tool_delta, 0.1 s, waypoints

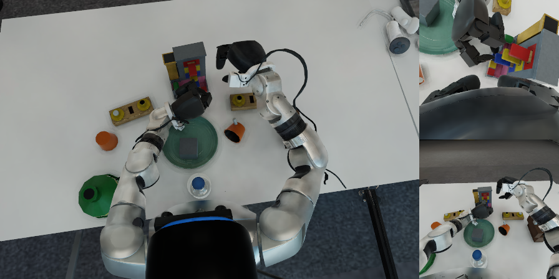R 37 549 352, -54 84 3, -44 -32 84, 20, tips -22 67 121, -22 102 122, -53 48 55. L -47 663 366, 6 48 88, 100 -1 -6, 9, tips 22 73 119, 26 99 116, 58 47 55. Camera 725, 0 96 29, 100 0 0

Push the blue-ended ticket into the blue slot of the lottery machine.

R508536513487485493494t500501500i500499500m500500500 L499499500501500500496t500499500i500501500m500500500
